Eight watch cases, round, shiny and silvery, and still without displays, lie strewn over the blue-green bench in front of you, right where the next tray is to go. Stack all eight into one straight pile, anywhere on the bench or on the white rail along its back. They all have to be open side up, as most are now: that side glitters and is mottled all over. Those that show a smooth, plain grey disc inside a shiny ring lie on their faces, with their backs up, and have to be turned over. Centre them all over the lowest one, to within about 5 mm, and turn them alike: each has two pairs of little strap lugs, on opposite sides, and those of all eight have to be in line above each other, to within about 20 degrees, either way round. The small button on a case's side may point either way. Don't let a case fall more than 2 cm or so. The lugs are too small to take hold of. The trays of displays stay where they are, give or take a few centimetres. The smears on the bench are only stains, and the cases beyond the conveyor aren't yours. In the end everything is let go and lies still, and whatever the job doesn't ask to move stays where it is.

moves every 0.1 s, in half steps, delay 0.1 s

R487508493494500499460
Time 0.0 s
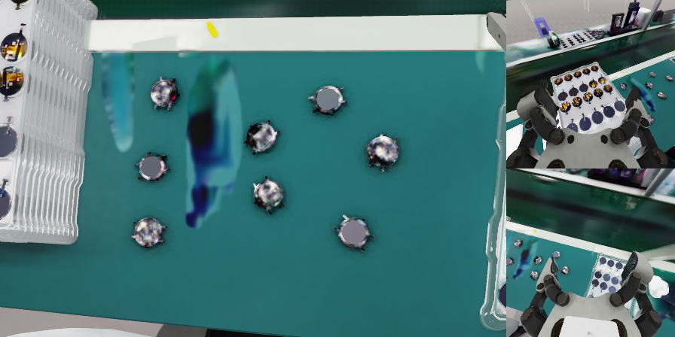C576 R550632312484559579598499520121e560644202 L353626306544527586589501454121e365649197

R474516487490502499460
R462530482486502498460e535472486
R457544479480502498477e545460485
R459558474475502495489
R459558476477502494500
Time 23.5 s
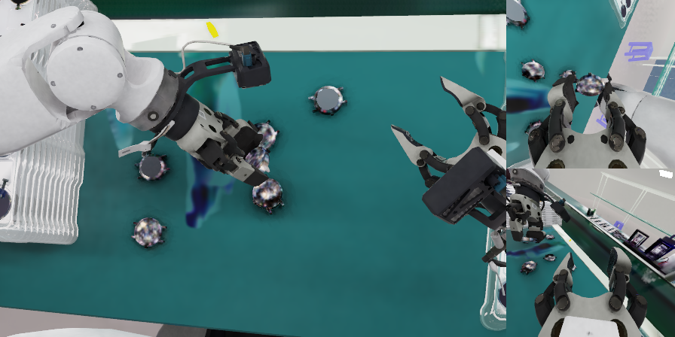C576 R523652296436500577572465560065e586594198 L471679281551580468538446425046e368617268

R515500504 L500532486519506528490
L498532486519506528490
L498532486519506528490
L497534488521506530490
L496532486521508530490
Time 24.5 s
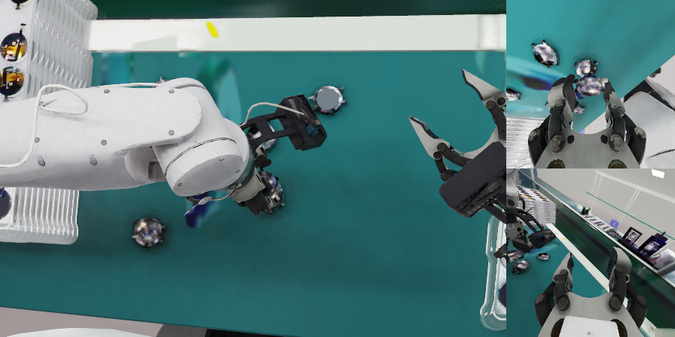C576 R524651296437500578573465559065e586594197 L469694277508599494547491412046e386614275

L500518496510504515490e542470515
L496514502510504515490
L498508500505502508490
L498508500
L498510502
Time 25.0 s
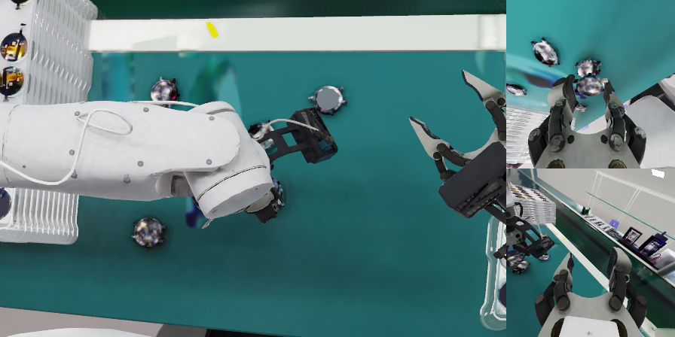C576 R524651296437500578573465559065e586594197 L469698277500600500545500411046e393610277

L498512500e509488505
L498512500e509486505
L498508504
L498504502
hold
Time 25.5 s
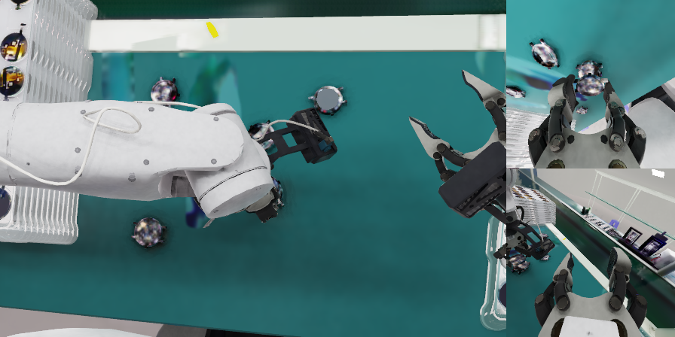C576 R524652296437500578573465559065e586594197 L469700277500600500546501411046e394610277

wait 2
L498520498
L496540498
L496540498
L500528498
L502516500
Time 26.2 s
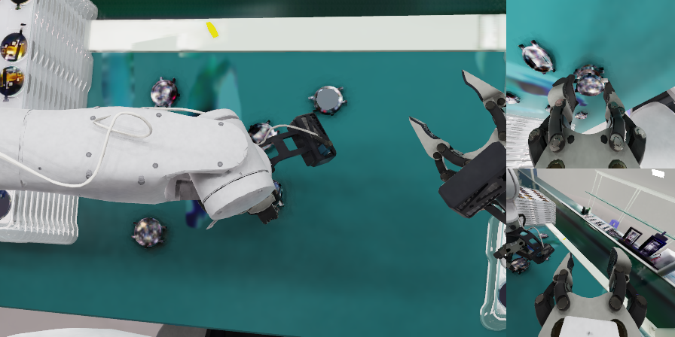C576 R524652296437500578573465559065e586594197 L469706277500600500546500411046e395612276

L500510500
hold
hold
hold
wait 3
L500500500500500500520
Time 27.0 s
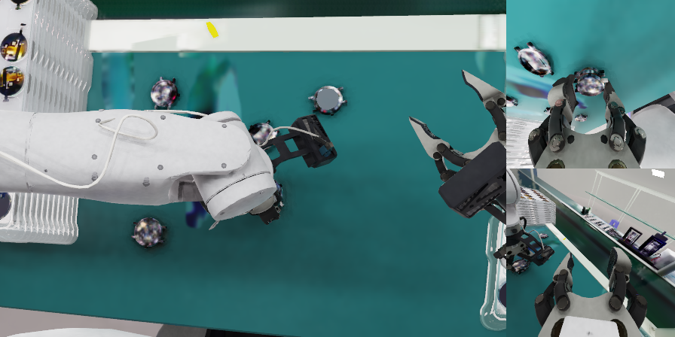C576 R524652296437500578573465559065e586594197 L469708277500600500546500411047e395613276

L500500500500500500520
L500486500500498500517
L500472500
L498466522500484500500
L495468543500470500500
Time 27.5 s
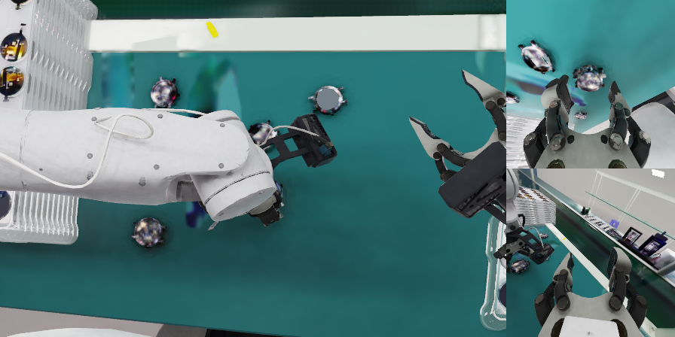C576 R524652296437500578573465559065e586594197 L469703279499600500552500415065e394612277

L492480557500464500500
L493490561500464500500
L491498561500466500500
L492502553500470500500
L494504537500478500500
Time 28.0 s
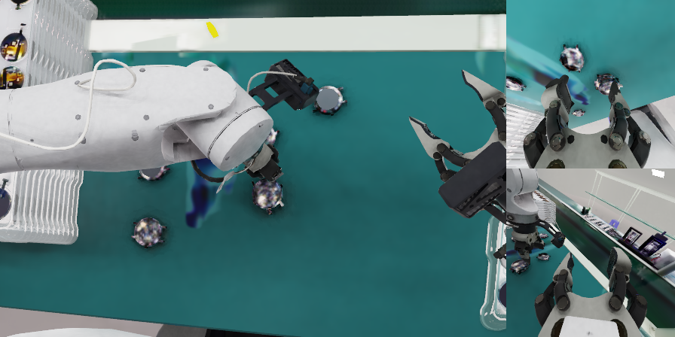C576 R524652296437500578573465559065e586594197 L467701293499600501573501432065e394612277

L497508528498482500500
L501510524498482500500
L498508522500484500500
L500506516500488498500
L500506514498490498500
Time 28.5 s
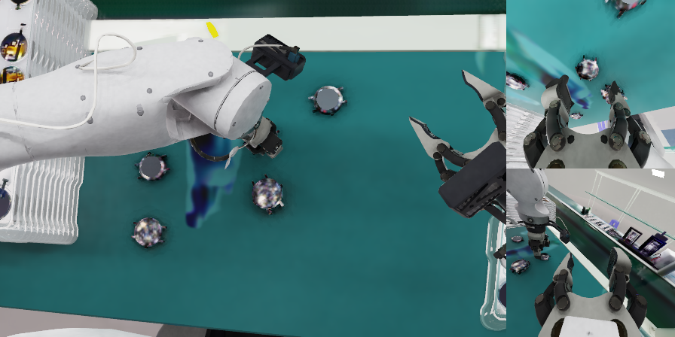C576 R524652296437500578573465559065e586594197 L466704299499600500582501442065e395613276

L499504508498492500500
L502506502
L502510498
L502512500
L500512500
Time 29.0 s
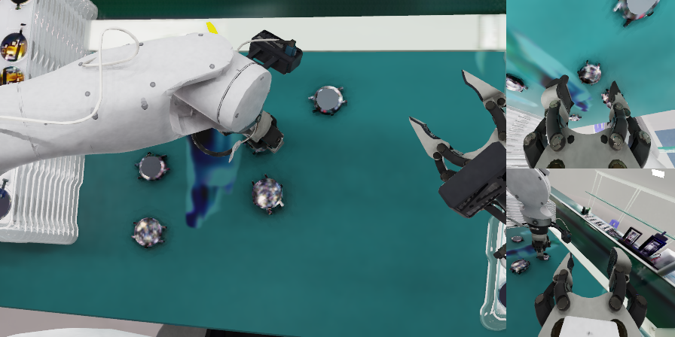C576 R524652296437500578573465559065e586594197 L466706300499600500584501445065e396614275

L500508498
hold
hold
hold
L500514500
L500526500
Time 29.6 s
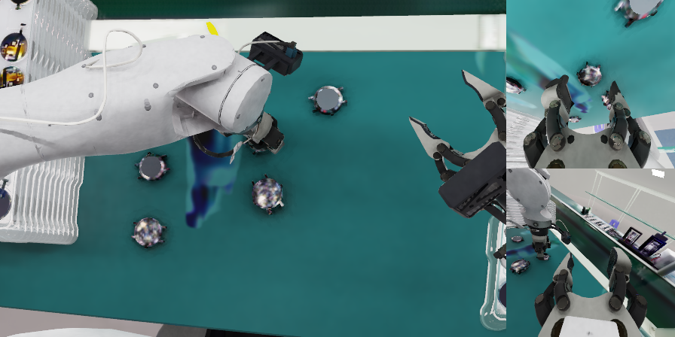C576 R524652296437500578573465559065e586594197 L467708300499600500584500445065e397615275

L498530498
L500526498
L500516500
L500508500
L500504500500500500490
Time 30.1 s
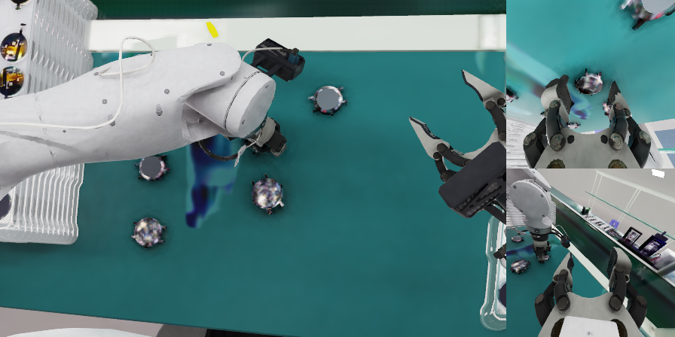C576 R524652296437500578573465559065e586594197 L466713300499600500584500445065e398618274

L500502500500500500490
L500500500500500500493
hold
hold
hold
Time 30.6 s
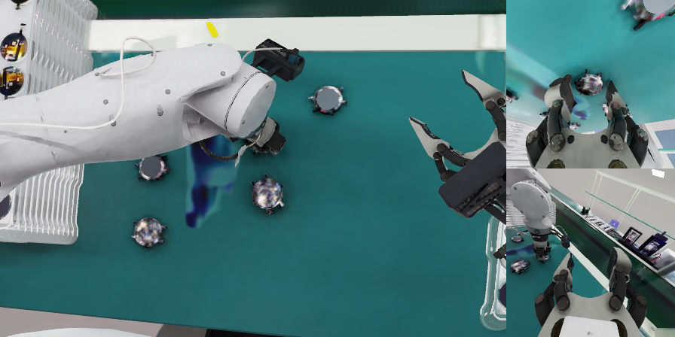C576 R524652296437500578573465559065e586594197 L466713300499600499584500445055e398618273

hold
L500500500500500500460
L500500500500500500460
L500500500500500500460
L500500500500500500460
L500488500500508500460
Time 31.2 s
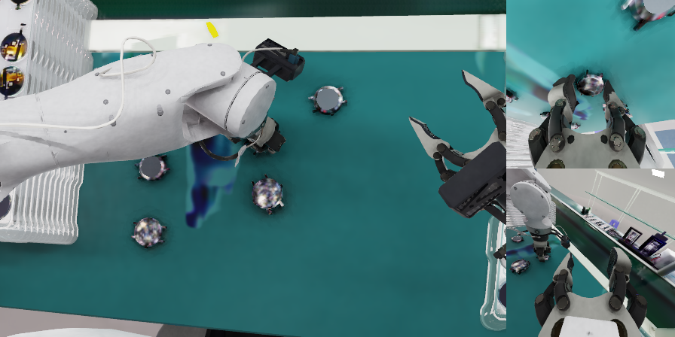C576 R524652296437500578573465559065e586594197 L466713300499600500584500445045e398617274

L500476500500514500490
L498472500502526500490
L496476498502534500490
L497478492500536500490
L497478492500538502490
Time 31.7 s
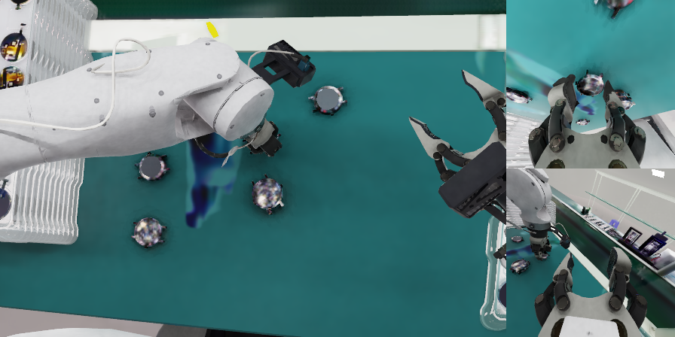C576 R524652296437500578573465559065e586594197 L467707298500600499564500423045e397613276

L497478490500538502490
L497480488502538500490
L498482486502538500490
L498482486500538502490
L498484486500538502490
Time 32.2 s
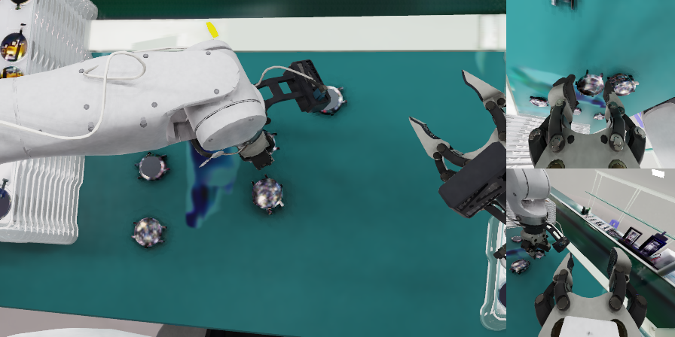C576 R524652296437500578573465559065e586594197 L467702294499600500533500406045e396608278

L500484486502538500490
L500484482500536500490
L498484484500536500490
L498486484502538500490
L500488482502538500490
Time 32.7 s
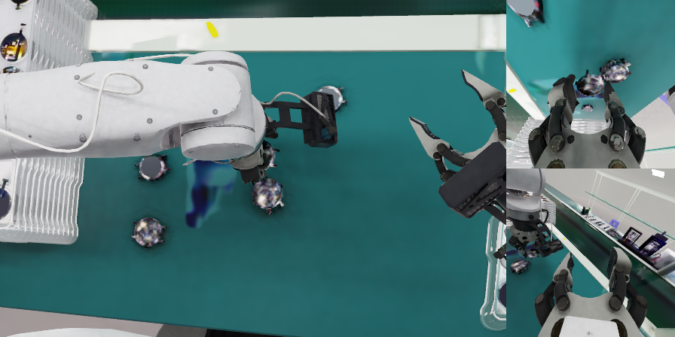C576 R524652296437500578573465559065e586594197 L467699289500600500502500400045e395604279

L500488482500538502490
L500488482500538502490
L504488481502538500490
L504488479500538500490
L502490478500538500490
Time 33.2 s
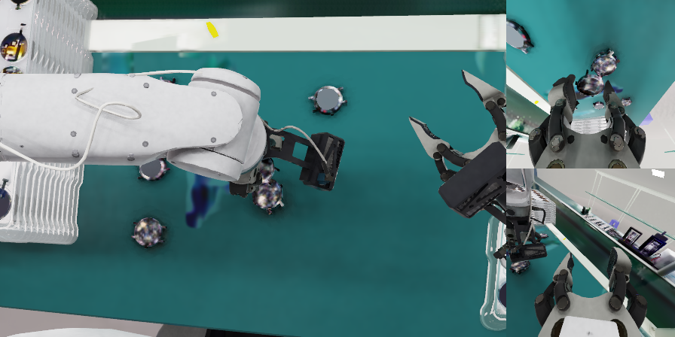C576 R524652296437500578573465559065e586594197 L467696283499600500467500406045e396600280

L502490480502538500490
L502492478500538500490
L504492479500538500490
L503496488500522500490e498504498
L503500488500520500490e498510498
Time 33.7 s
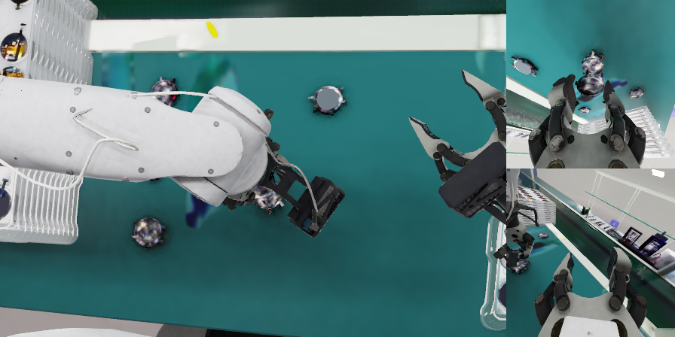C576 R524652296437500578573465559065e586594197 L468694278499600501437500422045e397598281

L502502486500524500490
L502502486500522498490
L501506492500512500490
L498510498
L498514502
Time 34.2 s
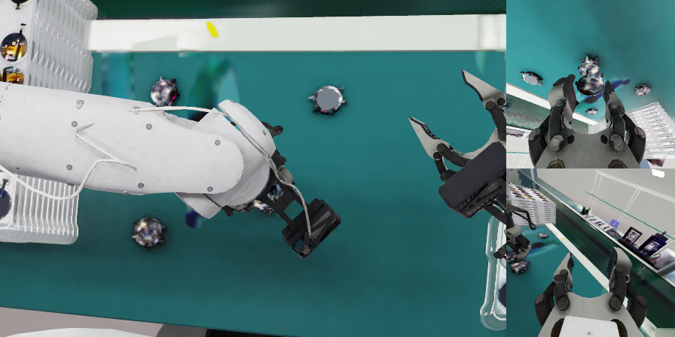C576 R524652296437500578573465559065e586594197 L468695276500600501429500430045e397599281

L500514500
L500508500
hold
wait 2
L498518502
L496536504
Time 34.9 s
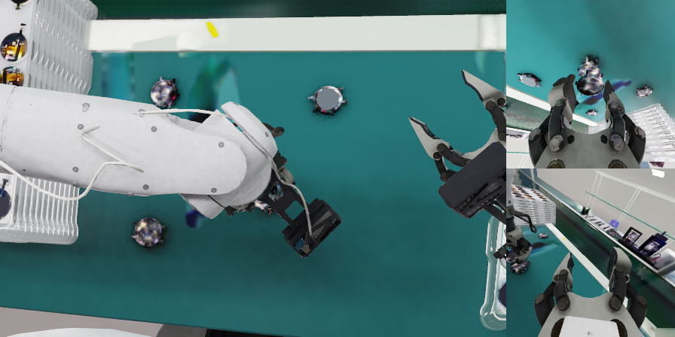C576 R524652296437500578573465559065e586594197 L468699277500600501428501430045e398601280

L496538502
L498528500
L500516498
L500508498
hold
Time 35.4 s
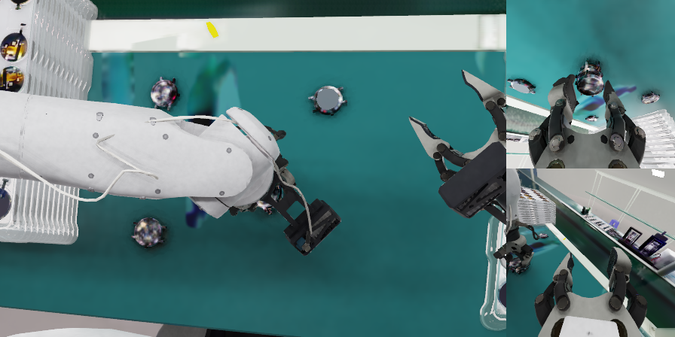C576 R524652296437500578573465559065e586594197 L467704277500600501429500430045e398604279

hold
hold
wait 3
L500502500500500500521
L500502500500500500521
L498484500500496500518
